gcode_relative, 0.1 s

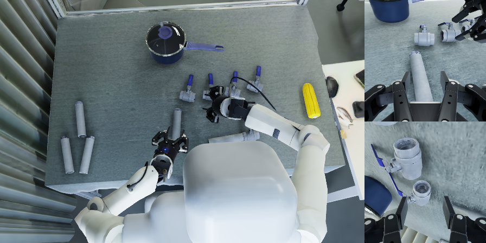R 492 -63 82, 48 38 -79, -88 21 -43, 52. L 383 65 70, 80 -31 -51, -33 -94 5, 54. Camera -6 54 1277, 33 -1 -94, -7 -100 -1

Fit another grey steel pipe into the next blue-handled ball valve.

T1 G91 G1 X4.1 Y3.6 Z-1.7 A0.1 B0.0 C-0.6 S53.4
T2 G91 G1 X0.6 Y1.1 Z-1.0 A-0.5 B0.3 C1.8 S53.7
